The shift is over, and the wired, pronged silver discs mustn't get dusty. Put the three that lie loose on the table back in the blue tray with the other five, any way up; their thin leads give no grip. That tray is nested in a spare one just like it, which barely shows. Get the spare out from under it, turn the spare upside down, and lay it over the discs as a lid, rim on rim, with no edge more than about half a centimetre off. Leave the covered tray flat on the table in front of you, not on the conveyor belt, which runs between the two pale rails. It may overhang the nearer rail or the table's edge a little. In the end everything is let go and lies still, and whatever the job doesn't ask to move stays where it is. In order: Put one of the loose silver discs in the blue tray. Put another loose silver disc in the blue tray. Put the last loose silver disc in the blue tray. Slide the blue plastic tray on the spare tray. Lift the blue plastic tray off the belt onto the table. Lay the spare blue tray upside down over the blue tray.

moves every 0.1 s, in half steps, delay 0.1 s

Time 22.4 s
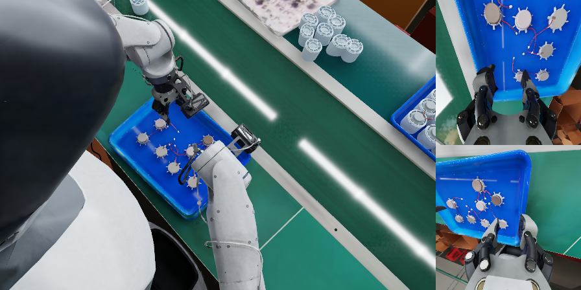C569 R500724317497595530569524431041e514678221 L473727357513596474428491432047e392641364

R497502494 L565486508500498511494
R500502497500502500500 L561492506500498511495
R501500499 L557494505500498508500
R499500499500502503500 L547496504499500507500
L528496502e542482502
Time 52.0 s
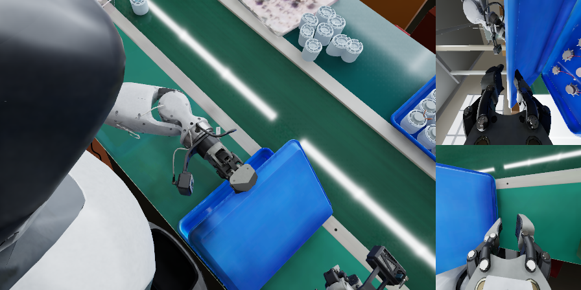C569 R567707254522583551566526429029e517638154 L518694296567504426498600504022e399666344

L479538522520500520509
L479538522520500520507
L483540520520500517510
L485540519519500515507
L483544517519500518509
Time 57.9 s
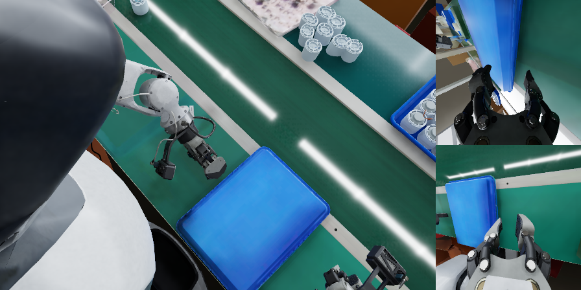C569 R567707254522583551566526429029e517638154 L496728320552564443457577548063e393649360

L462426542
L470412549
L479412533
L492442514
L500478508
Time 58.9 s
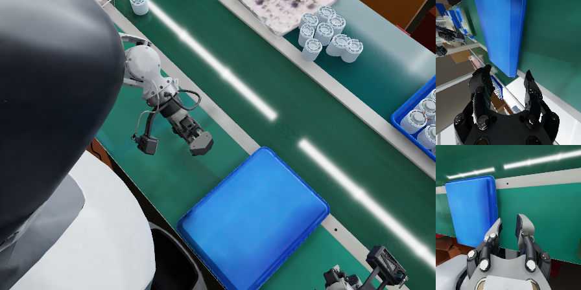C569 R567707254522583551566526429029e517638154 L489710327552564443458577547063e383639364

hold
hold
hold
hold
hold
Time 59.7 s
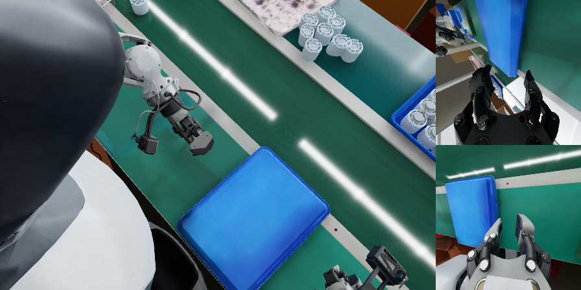C569 R567707254522583551566526429029e517638154 L489710327552564443458577547063e383639364

done
